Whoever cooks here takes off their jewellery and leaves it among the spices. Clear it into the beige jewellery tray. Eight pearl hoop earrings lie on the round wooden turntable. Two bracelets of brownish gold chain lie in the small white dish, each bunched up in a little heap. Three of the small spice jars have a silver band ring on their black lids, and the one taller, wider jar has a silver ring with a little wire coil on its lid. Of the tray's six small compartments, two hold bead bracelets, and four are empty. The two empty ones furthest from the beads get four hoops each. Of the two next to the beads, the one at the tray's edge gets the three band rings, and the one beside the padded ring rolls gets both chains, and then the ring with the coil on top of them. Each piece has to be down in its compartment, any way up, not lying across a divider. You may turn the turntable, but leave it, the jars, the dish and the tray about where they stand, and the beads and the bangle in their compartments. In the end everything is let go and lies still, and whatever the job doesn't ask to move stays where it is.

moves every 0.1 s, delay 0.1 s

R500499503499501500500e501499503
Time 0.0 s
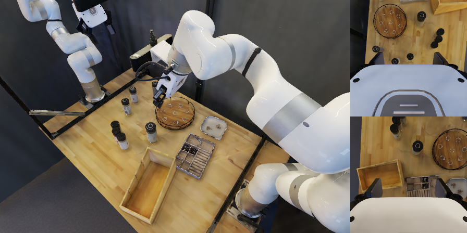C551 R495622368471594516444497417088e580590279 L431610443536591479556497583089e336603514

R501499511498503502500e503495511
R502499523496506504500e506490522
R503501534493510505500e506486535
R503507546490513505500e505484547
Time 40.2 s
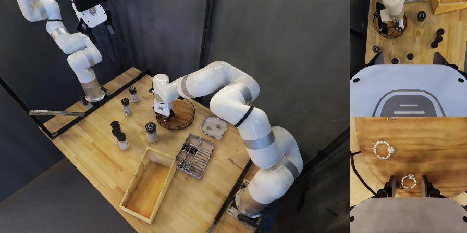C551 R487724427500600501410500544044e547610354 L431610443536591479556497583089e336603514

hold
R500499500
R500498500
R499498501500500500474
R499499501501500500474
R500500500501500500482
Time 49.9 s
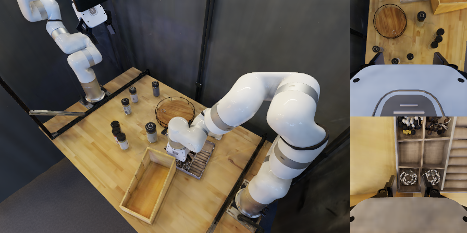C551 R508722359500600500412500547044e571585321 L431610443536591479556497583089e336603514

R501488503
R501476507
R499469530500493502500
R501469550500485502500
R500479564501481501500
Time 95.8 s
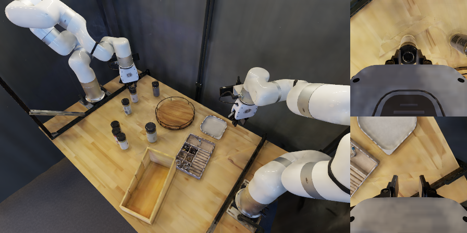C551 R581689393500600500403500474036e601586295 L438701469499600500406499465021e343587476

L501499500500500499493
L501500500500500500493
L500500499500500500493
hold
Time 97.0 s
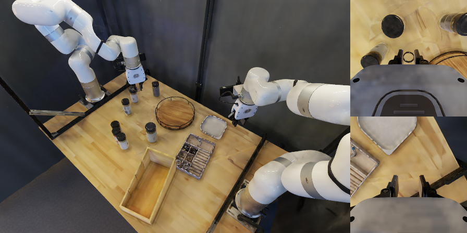C551 R581689393500600500403500474036e601586295 L458695452501600500407501464021e365583474

L548512449
L547513447500502501490
L545514446
L545513444
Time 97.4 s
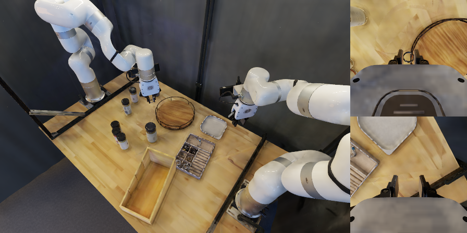C551 R581689393500600500403500474036e601586295 L477700431500600501406500465021e391585469

L543513443499502500504
L542513441499502500490
L539514441500501500493
L540514441499501500493
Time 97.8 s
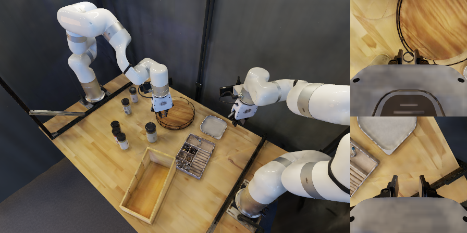C551 R581689393500600500403500474036e601586295 L493705407500600501406500467021e412596460

L538514440499500500493
L537514440
L533517439
L532521442
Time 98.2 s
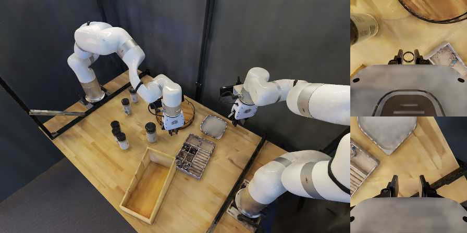C551 R581689393500600500403500474036e601586295 L506711382499600500406500467021e425615447

L525525453
L521526463
L513523480
L508520490
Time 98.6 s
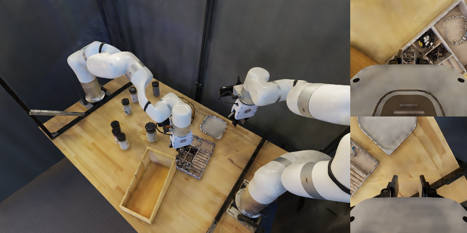C551 R581689393500600500403500474036e601586295 L512721369500600500406500467021e431632437

L504510498500501500516
L501504499500501500516
L501500499500500500512
hold
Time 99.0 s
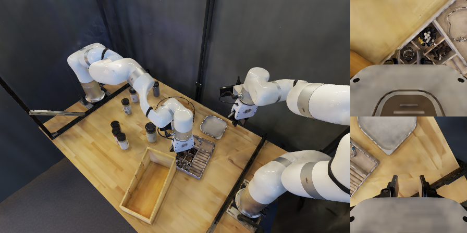C551 R581689393500600500403500474036e601586295 L513723369500600500405500468035e431637435

hold
hold
hold
L499487502
L499475503
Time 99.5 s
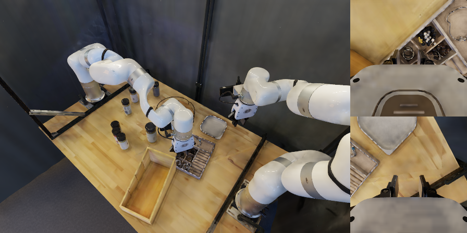C551 R581689393500600500403500474036e601586295 L512722369499600500405499468035e431634436

L496456514
L491447525
L485446538
L480452544
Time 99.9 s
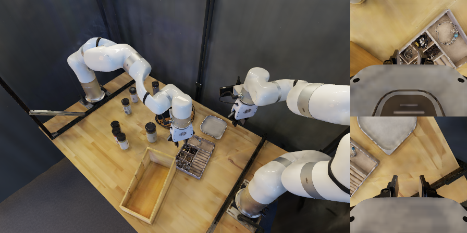C551 R581689393500600500403500474036e601586295 L510703378500600499405500468035e426618444

L476461552
L475464552
L475468552
L476470551
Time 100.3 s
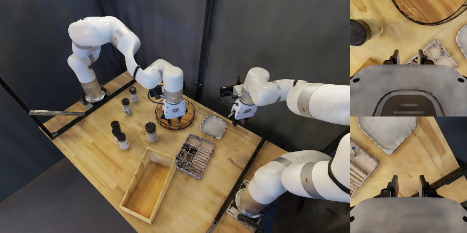C551 R581689393500600500403500474036e601586295 L500688399499600500405499468035e414598456

L480475544
L484479537
L488485525
L492489518
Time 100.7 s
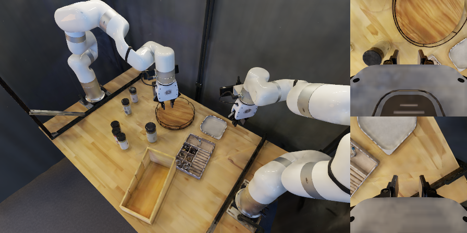C551 R581689393500600500403500474036e601586295 L493679415500600500405500468035e402589464

L495495509
L499499504
hold
hold
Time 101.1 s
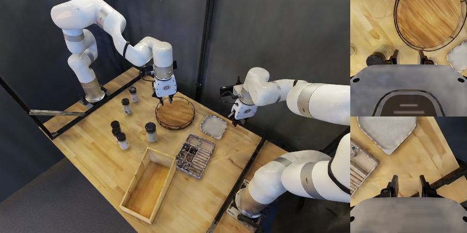C551 R581689393500600500403500474036e601586295 L493678417500600500405500468035e400588465

hold
hold
hold
hold
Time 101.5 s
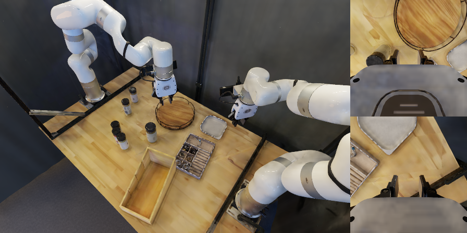C551 R581689393500600500403500474036e601586295 L493678417500600500405500468035e400588465

hold
hold
hold
hold
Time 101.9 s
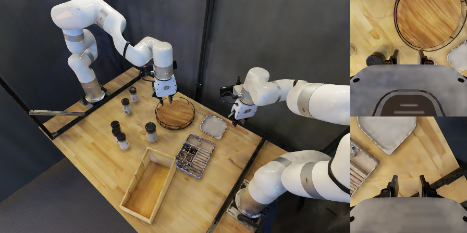C551 R581689393500600500403500474036e601586295 L493678417500600500405500468035e400588465

hold
hold
hold
hold
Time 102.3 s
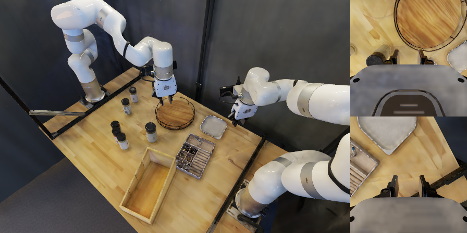C551 R581689393500600500403500474036e601586295 L493678417500600500405500468035e400588465

done
